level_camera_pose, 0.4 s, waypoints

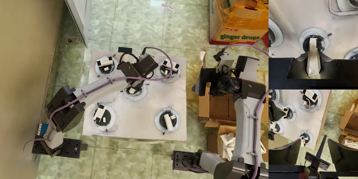R 275 851 230, -38 82 44, 93 35 14, 83. L 7 977 280, 13 94 30, 90 2 -44, 20. Camera 1037, 0 97 25, 100 0 0
R569713308462582544593535514083 L502744320513594530590502456020

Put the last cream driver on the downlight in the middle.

R569713308463582544593535514083 L502746320513595530589502455051
